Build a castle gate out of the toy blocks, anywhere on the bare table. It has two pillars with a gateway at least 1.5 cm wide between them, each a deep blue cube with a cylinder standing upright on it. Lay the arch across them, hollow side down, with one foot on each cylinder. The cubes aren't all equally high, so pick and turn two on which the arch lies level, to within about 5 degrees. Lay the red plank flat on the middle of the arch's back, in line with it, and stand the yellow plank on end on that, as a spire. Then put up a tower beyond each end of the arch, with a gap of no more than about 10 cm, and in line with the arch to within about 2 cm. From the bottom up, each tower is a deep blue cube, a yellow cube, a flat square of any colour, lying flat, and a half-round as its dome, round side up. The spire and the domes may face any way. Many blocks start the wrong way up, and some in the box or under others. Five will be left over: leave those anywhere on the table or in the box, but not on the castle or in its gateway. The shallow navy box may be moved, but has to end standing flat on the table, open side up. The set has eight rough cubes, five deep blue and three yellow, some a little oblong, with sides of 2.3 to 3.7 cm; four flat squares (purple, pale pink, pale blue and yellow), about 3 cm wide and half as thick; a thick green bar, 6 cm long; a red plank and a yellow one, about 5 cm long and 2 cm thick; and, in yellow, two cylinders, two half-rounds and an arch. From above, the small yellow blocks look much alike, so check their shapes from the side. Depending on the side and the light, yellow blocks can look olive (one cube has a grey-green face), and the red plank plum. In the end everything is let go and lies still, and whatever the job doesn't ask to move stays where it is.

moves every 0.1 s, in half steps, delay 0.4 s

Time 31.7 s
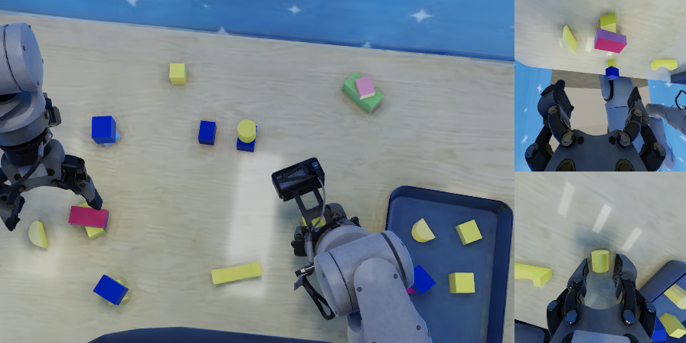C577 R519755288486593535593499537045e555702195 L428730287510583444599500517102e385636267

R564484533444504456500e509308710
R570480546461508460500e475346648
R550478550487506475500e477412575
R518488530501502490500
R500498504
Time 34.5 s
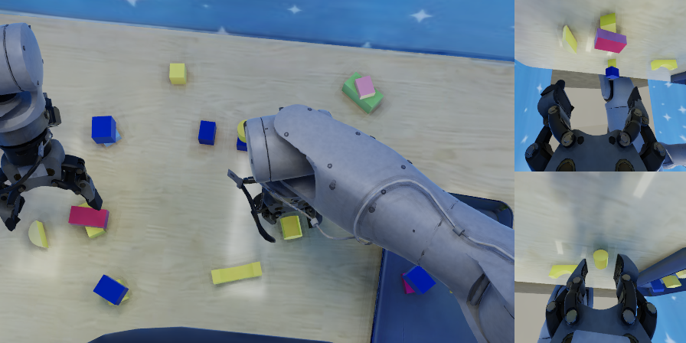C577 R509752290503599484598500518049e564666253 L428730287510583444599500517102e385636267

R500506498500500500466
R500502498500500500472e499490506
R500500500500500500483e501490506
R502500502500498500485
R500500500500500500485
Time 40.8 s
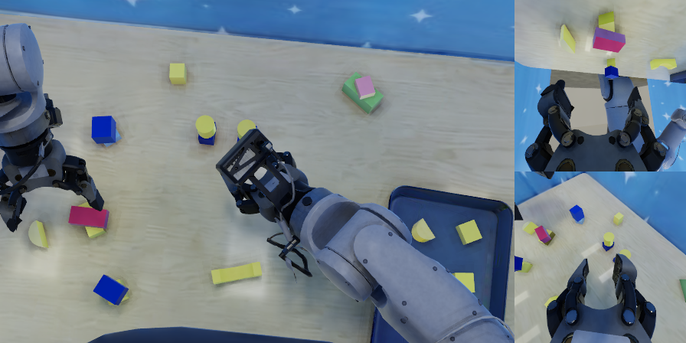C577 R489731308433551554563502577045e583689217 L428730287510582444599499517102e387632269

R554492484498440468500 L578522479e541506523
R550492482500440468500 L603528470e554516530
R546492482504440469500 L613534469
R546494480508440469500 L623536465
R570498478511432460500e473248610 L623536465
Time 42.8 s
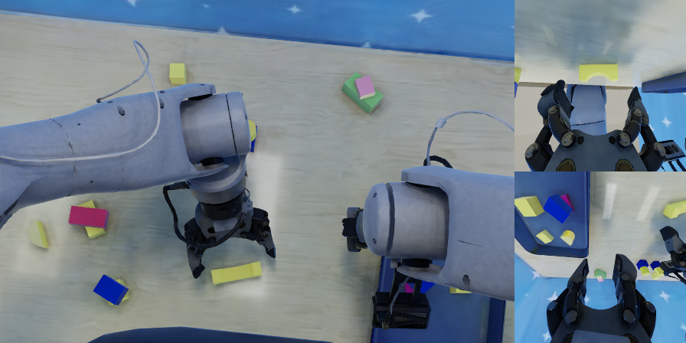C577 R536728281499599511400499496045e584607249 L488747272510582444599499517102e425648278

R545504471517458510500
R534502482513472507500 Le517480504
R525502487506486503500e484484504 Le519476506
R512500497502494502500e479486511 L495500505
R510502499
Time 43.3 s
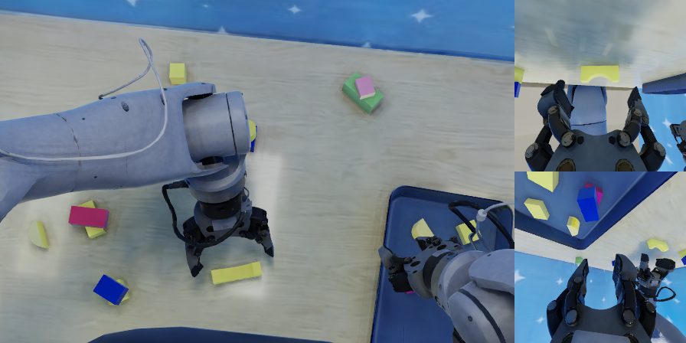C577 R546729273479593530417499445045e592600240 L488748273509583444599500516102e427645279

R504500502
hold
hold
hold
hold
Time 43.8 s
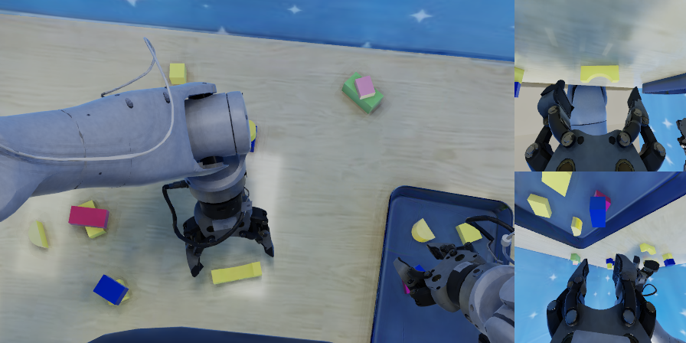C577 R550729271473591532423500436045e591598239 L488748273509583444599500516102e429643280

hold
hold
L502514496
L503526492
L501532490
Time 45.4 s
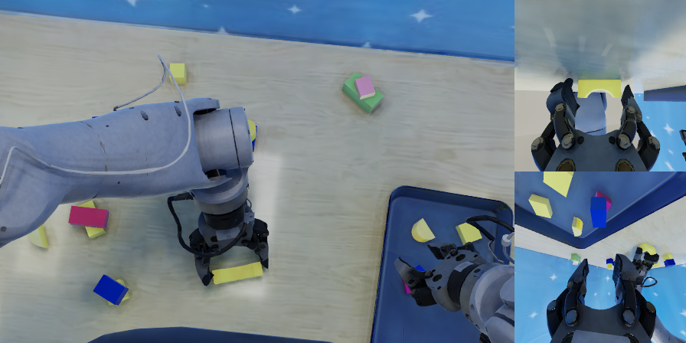C577 R550729271473591532423500436045e591598239 L488755270510582444599500517080e433646279

L501470512527512493490e477442513
L498462516539516491490
L500468516549522486490
L504482520556526483490
L502490516558528483490
L502494516559526485490
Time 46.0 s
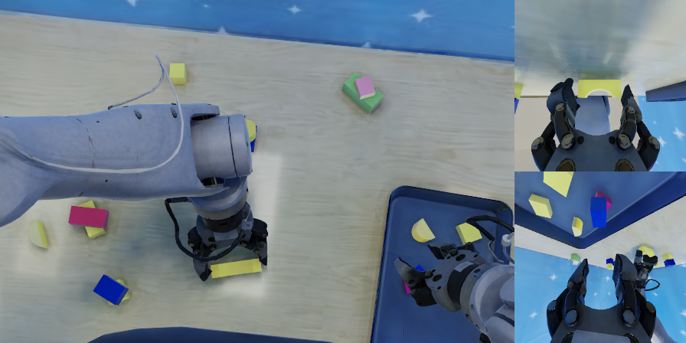C577 R550729271473591532423500436045e591598239 L488753273510590457599495511079e430640280

L500498516559526485490
L500500514559528485490
L495502511559526485490
L495502509557526485490e481544492
L495504509557526487490
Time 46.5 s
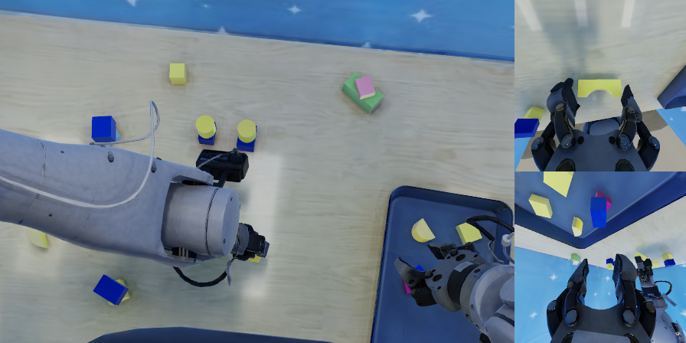C577 R550729271473591532423500436045e591598239 L489749281519598506597483481079e420632281

L495506511557524487490
L495508507549522488490
L495510507543520491490
L495508507532514494490
L496508502518508498490
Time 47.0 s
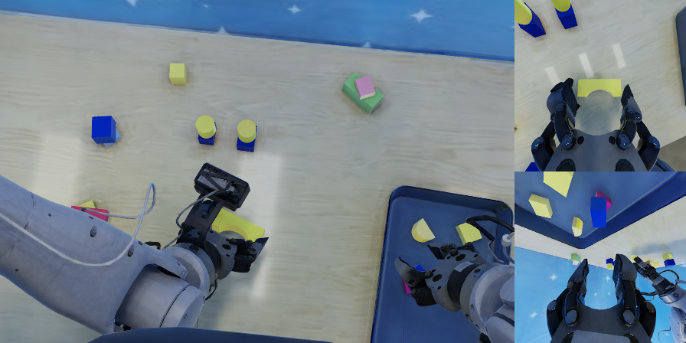C577 R550729271473591532423500436045e591598239 L490748287539577551586489451079e417639280

L498502502508504499490
hold
hold
hold
hold
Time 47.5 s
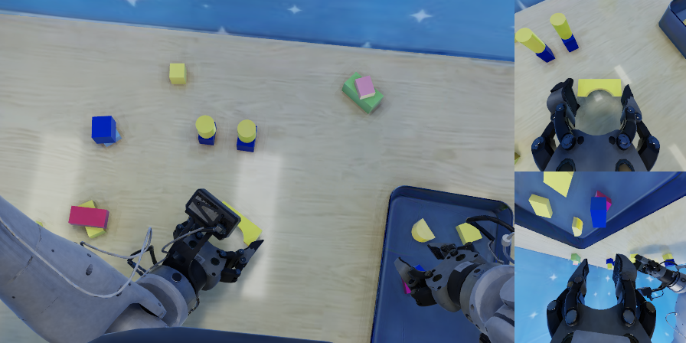C577 R550729271473591532423500436045e591598239 L489748289551557564579500438079e417649277

L500510500
L500520500
L498524498
L498520498
L500514500
L500510500
L500508500
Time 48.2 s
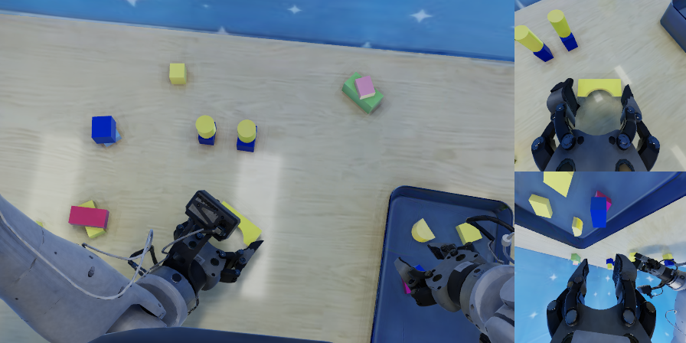C577 R550729271473591532423500436045e591598239 L489751289551557565578500438079e418651277

L500506498e514500502
L500502498500500500520e516496502
L500500502500500500520
L500500502500500500517
hold
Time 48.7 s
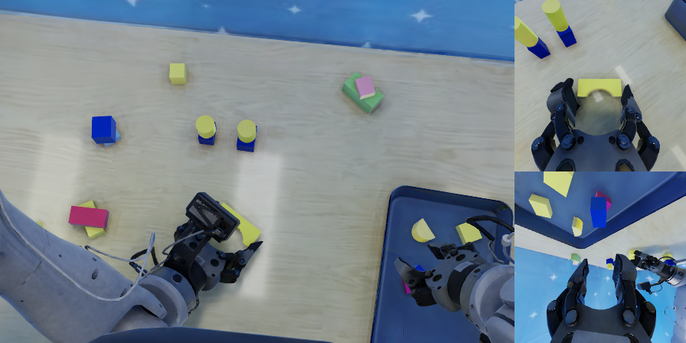C577 R550729271473591532423500436045e591598239 L489754289551557565578500438079e419653276

hold
hold
hold
R505512495 L498494498495500505500
R511522491 L496486496489500509500
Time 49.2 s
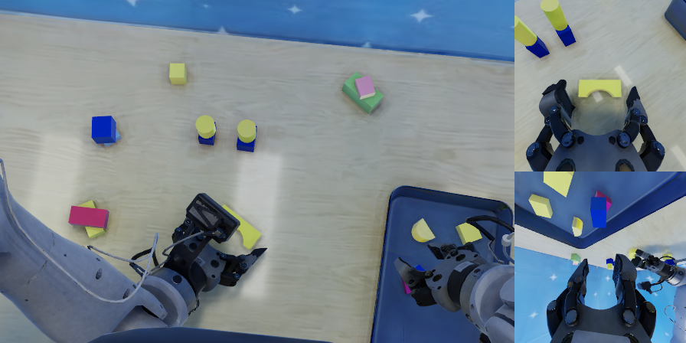C577 R550729271473591532423500436045e591598239 L489754289551557564578500438098e421651277

R520544478e486528532 L497474494478500519500
R527560469e481542543 L497468494467500526500
R524554467 L511470505457502531500
R517540476 L513482511452502536500
R507518489e477514525 L516486520452502540500
R503508494e469502524 L517490524452502540500
R500502496 L519492524454502540500
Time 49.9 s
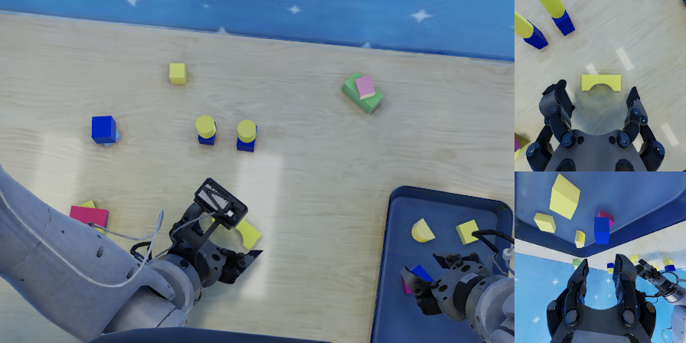C577 R554737268473591533423500436045e589603244 L487752287539577550579500438098e424638280

R498502496 L515496522452500540500e573510487
L514498520458500535500e563536489
Re474500515 L514502518463500531500
Re470498518 L511504509476500519500
L507506507487500512500
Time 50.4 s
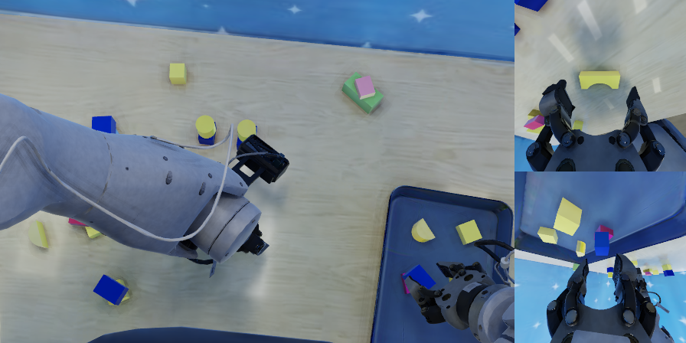C577 R556741266474591532423500436045e585606248 L488751288505600505578500437098e441621280

L500504500493500507500
L502504500
Le492508503
Le492506503
hold
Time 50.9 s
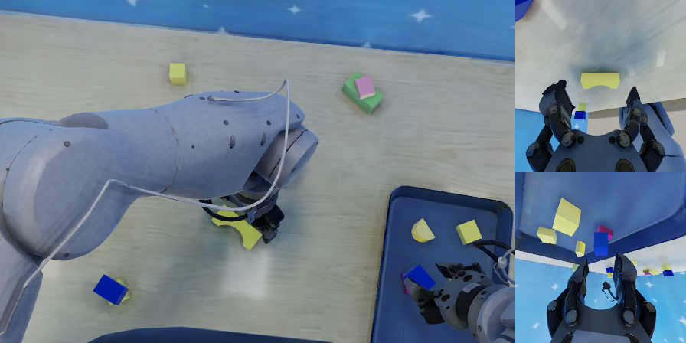C577 R556741266473591532423500436045e582606250 L490751290485597481578500437098e453630277

hold
hold
hold
hold
L500510500
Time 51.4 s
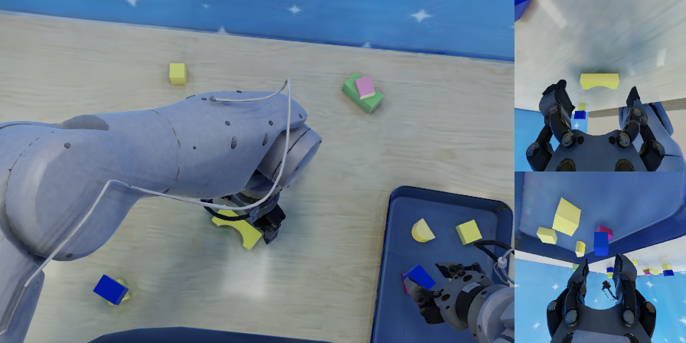C577 R556741266473591532423500436045e582606250 L490751290484597480578500437098e453632277

L500522498
L498528496
L497528494
L498522496e490524501
L500516498e488522501
L502510496498498498492
L500506498500498500492
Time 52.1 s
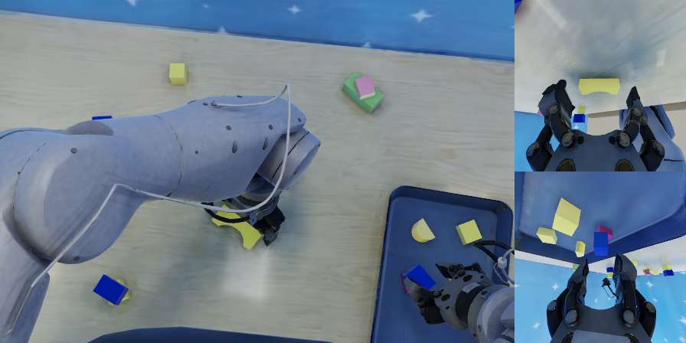C577 R556741266473591532423500436045e582606250 L490755290484597480578500437098e453635277

L498502500500500500461
L500500500500500500465
L500500500500500500477
L500500500500500500479
L500500500500500500479
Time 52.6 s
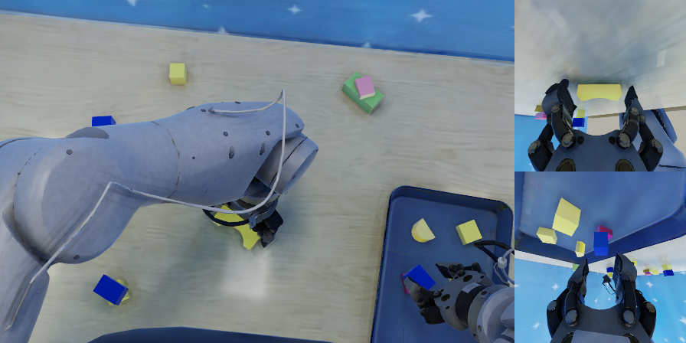C577 R556741266473591532423500436045e582606250 L490758289484597480578500437086e452639276

L500500500500500500479
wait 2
L499486506506498497490
L497470512513496494490
L497442527529492487490
L496422537542488481490e410422525
L493422547555484475490e391442519
L498436549561484471490
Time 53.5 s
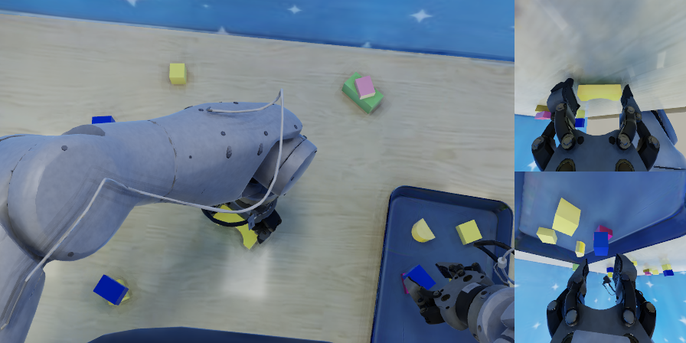C577 R556741266473591532423500436045e582606250 L490756290486598483579501438078e449636277

L493454543561484471490
L493464545563482470490
L491474539561480471490
L492478537559480469490
L489480546565480470490
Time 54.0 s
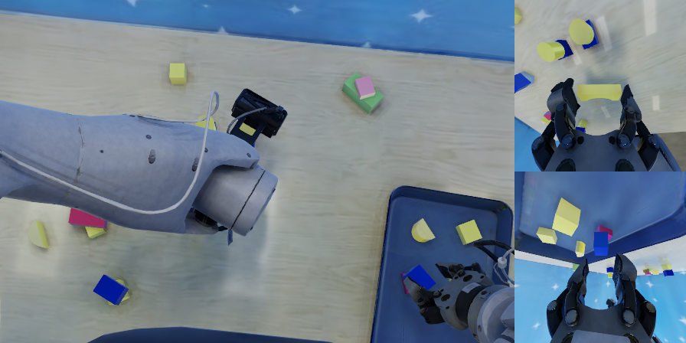C577 R556741266473591532423500436045e582606250 L488740305504595531587512453078e430625281

L484484552569478472490
L481496547563478472490
L480508537552480478490
L486512522533488486490e526552481
L495510513519494492490e530522494
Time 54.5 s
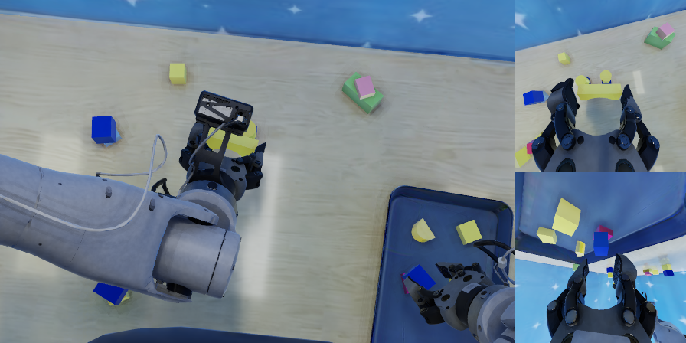C577 R556741266473591532423500436045e582606250 L488730320516559579596508474078e417641279

L501502508510498499490
hold
hold
hold
hold
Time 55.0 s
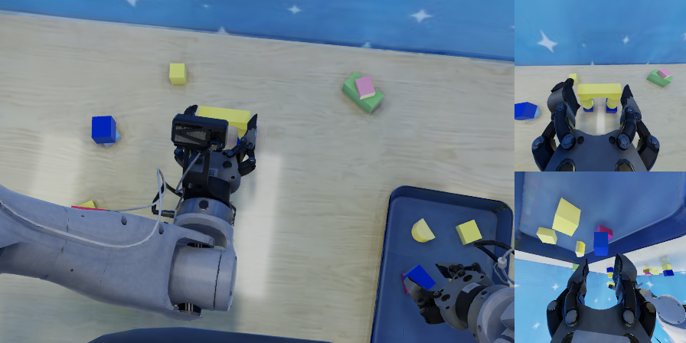C577 R556741266473591532423500436045e582606250 L485730327512526596599500487078e419660273

L500510498
L500520498
L500524496
L500522498
L500516498
L502512498
L502508498
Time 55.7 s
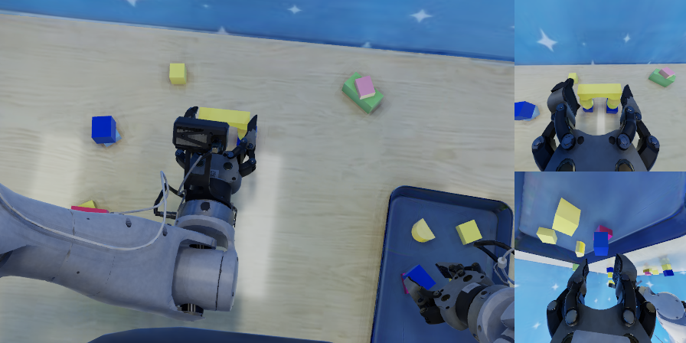C577 R556741266473591532423500436045e582606250 L485732327512525596599500488078e420661273

L502506500
L500504500500502500522
L500502498500502500522
L500502498500502500518
hold
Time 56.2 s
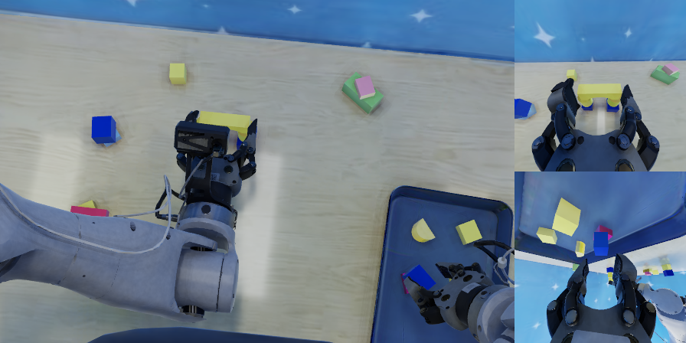C577 R556741266473591532423500436045e582606250 L485735327512525596599500488078e421663272

hold
hold
hold
L499492494
L497484490
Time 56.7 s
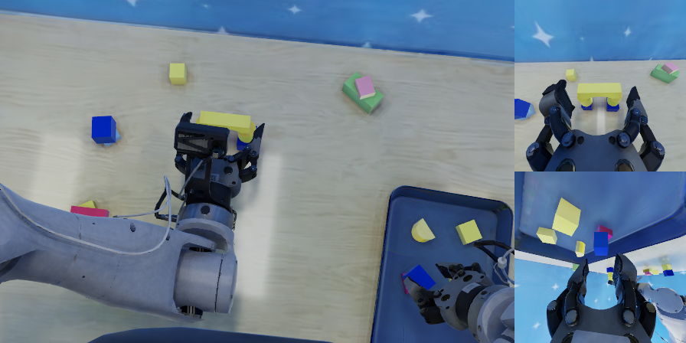C577 R556741266473591532423500436045e582606250 L485736327513525596599500487098e421663272

L478474470490498501500
L460466452482498502500
L432482439468500502495
L408502434458500505495
L385520433449498508489
L379530434444498507492
L376530438446500506488
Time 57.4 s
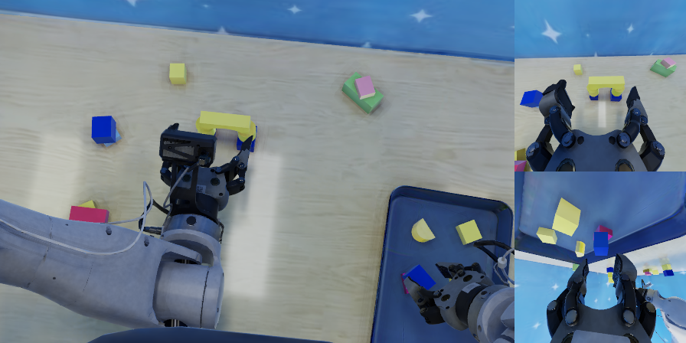C577 R556741266473591532423500436045e582606250 L479732319512535593599500487098e412657272

L374530436447500508492e441386481
L387524445453500510494e459402481
L400518457461500509500
L432512474474498505500
L454508485484498504500
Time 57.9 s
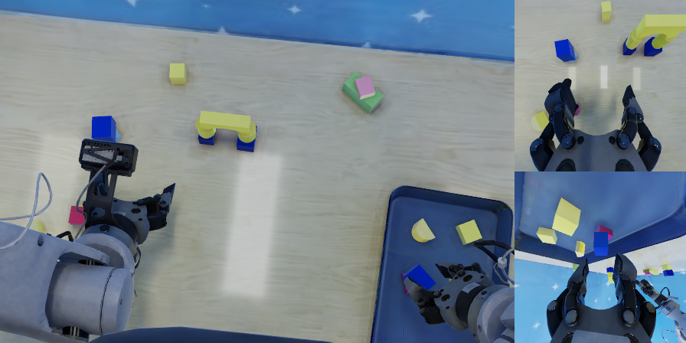C577 R556741266473591532423500436045e582606250 L451740301509575565599499487082e391636270

L481504494494500501500
L490500503
L498500504
hold
hold
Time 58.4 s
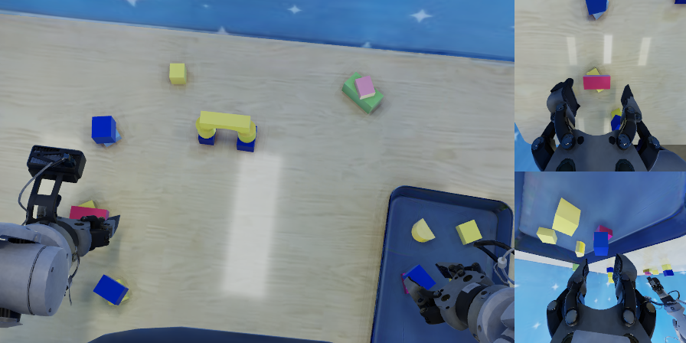C577 R556741266473591532423500436045e582606250 L433745291506590542599500487079e384621267

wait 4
L500510502
L501522506
L503526506
L503524506
L502520502
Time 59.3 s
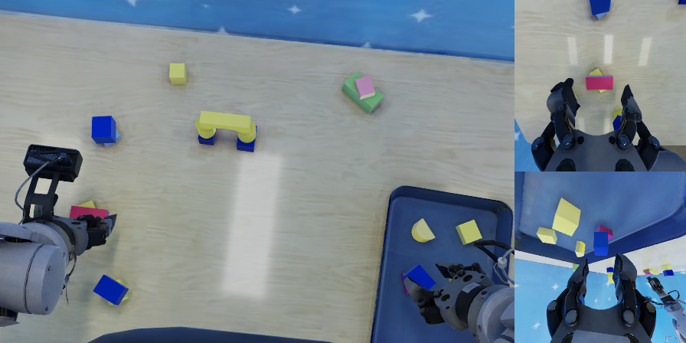C577 R556741266473591532423500436045e582606250 L432745291505590543599500487079e384621266

L500516502
L500510502498500500488
L500506502500500500488
L502502500500500500467
L502502498500500500474
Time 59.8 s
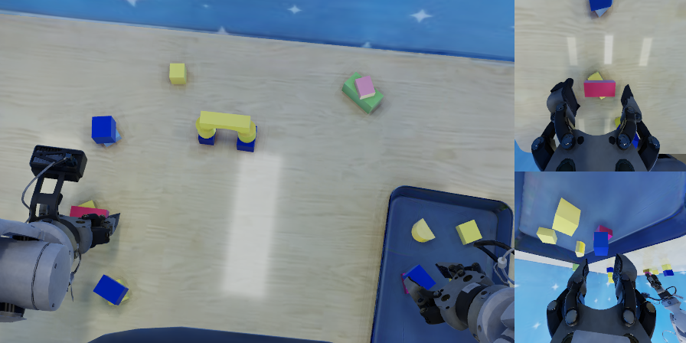C577 R556741266473591532423500436045e582606250 L432750293505590543599500487079e386625268

L502500500500500500484
L502500500498500500484
L502500500498500500484
hold
hold
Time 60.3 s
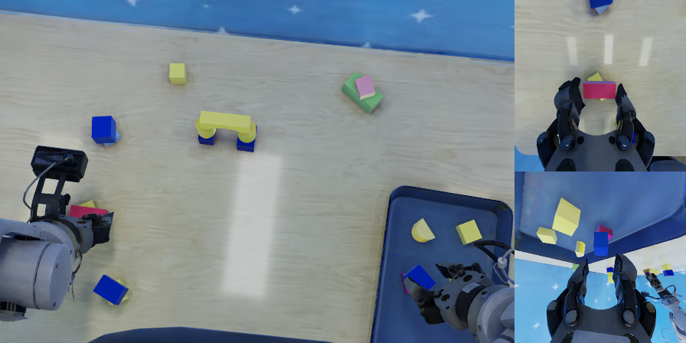C577 R556741266473591532423500436045e582606250 L432751293505590543599500487058e387626269

L511482507
L522466514
L550436532
L570418544
L596422561
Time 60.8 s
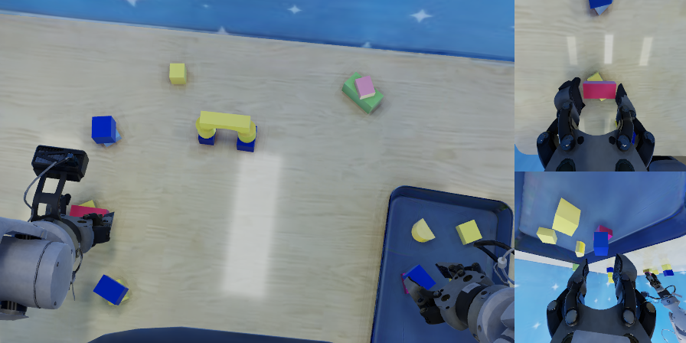C577 R556741266473591532423500436045e582606250 L432751293505591542599500487058e388625269

L609438568
L611452571
L611458573
L611466573
L611472571502500500490
